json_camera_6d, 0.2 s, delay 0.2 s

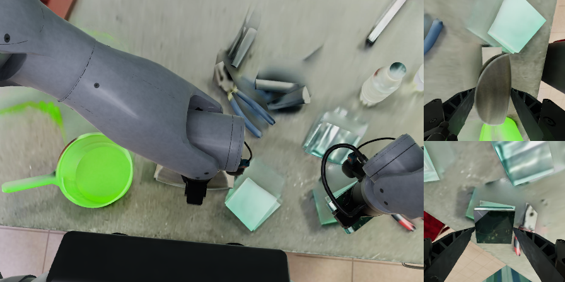R 275 119 846, 6 28 96, 81 -58 12, 69. L -35 59 856, -9 23 97, -12 96 -24, 56. Camera 903, 0 -19 -98
{"right": {"position": [0.275, 0.119, 0.846], "rotation": [-0.586, -0.766, 0.262, 0.808, -0.577, 0.119], "gripper": 0.069}, "left": {"position": [-0.035, 0.059, 0.856], "rotation": [0.988, 0.139, 0.060, -0.121, 0.964, -0.238], "gripper": 0.056}}

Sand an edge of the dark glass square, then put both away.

{"right": {"position": [0.274, 0.120, 0.848], "rotation": [-0.587, -0.767, 0.260, 0.808, -0.578, 0.119], "gripper": 0.027}, "left": {"position": [-0.034, 0.058, 0.859], "rotation": [0.988, 0.139, 0.059, -0.122, 0.964, -0.235], "gripper": 0.016}}
